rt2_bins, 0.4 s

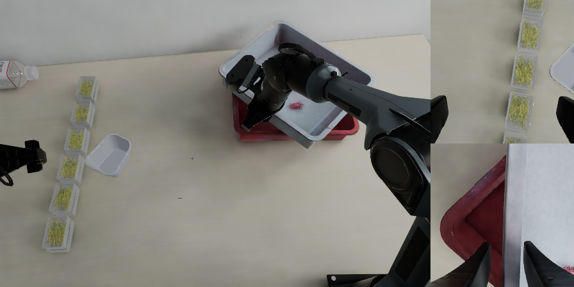R 417 -167 110, 30 1 -96, 66 -72 20, 31. L 302 341 181, 45 3 -89, 7 -100 1, 99. Camera -3 -4 721, 49 -6 -87, -11 -99 1

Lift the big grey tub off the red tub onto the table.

0 128 128 128 128 128 128 255 128 128 128 128 128 128 1
